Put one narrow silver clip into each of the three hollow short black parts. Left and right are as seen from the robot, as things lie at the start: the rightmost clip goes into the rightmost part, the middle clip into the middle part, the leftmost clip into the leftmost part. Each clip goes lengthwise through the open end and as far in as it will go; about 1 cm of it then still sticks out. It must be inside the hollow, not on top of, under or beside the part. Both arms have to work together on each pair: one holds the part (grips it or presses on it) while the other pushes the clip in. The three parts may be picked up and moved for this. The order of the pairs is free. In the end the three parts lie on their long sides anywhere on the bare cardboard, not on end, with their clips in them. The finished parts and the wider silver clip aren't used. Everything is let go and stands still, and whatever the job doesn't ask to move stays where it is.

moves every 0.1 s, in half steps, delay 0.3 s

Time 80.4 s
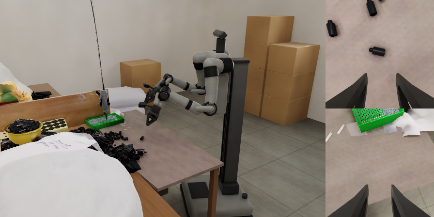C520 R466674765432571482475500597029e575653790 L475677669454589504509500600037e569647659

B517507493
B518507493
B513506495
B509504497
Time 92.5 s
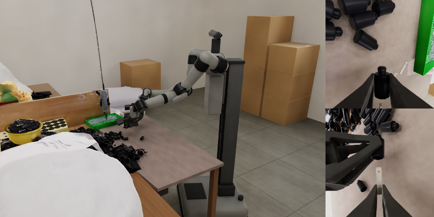C520 R451689700469558424488577563006e542645753 L437693693453575546457435562019e530628693

R492490498 L498496502
R492490498 L498494500
R492490498
R492490498
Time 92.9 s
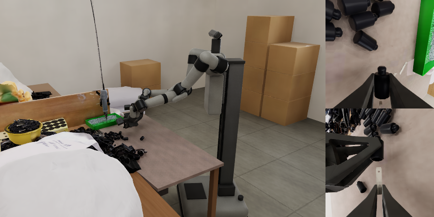C520 R451689700469558424488576563006e541645753 L437692693453575546457434562019e529628693

R494492498
R498496498
hold
hold
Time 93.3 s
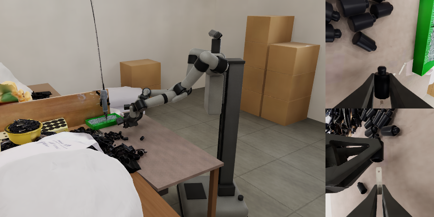C520 R450688700469557424487576563006e541644753 L437692693452575546457434562019e529628693

hold
R496500498
R492500496
R490496496
R490492497
R492494500
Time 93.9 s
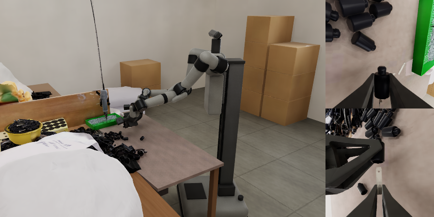C520 R450688699469557424487576563006e541644753 L436692693452575546457434562019e529628693

R496498502
R494498500
R492498498
R488496497
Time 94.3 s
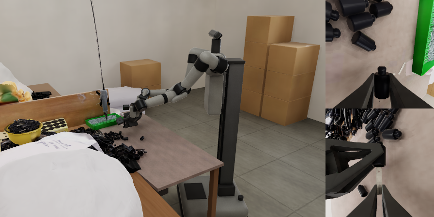C520 R448689698469557424487576563006e539643753 L437692693452575546457434562019e529628693

R486494497
R490494497
R496494500
R498496500
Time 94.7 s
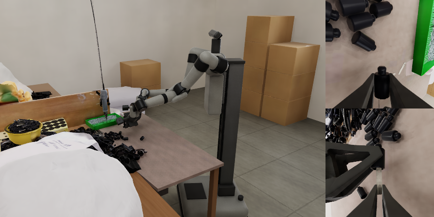C520 R447689698469557424487576563006e538642753 L437692693452575546457434562019e529628693

hold
R498496500
R498496502
R498496502
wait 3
R494500496500508504500
R488502491502518508500
R496504492502512504500
R499504490500508504500
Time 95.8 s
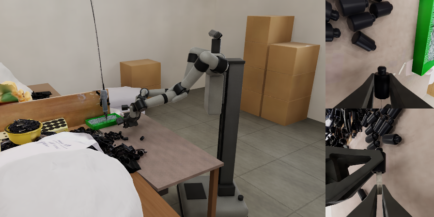C520 R446688698467557424487576563006e537641752 L437692693452575546457434562019e529628693

R492502492500510506500
R493502488500512508500
R495506490500512506500
R494504492500510506500
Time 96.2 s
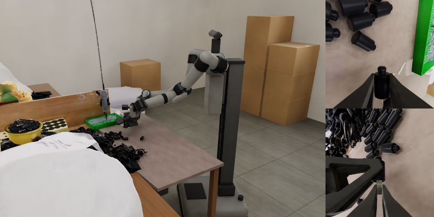C520 R443689697459555428489576564006e540643750 L436692694452575546457434562019e529628693

R498504494502506504500
R500504500 L502498504
R502504504 L502498506
R500504504 L502498508
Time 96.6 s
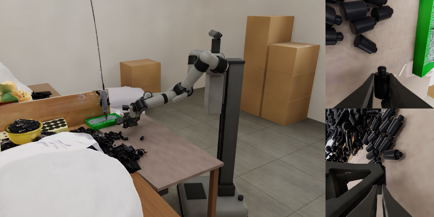C520 R441689695451552430490577564006e543645747 L436692692451575545457434562019e529628693

R500502504 L502498506
L504498506
L502498506
L502496506
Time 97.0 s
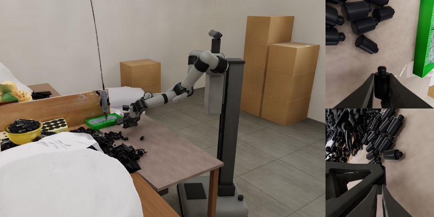C520 R442689694450552430490576564006e544645747 L436692692451575545457435562019e529628693

L502498506
L502498506
L502498506
L504498506
L504498506
L502496506
R500502504502500500518 L502498506
R500502504502500500518 L502496506
R500500502502500500512 L502498506
L500496504
L500496504
L500496504
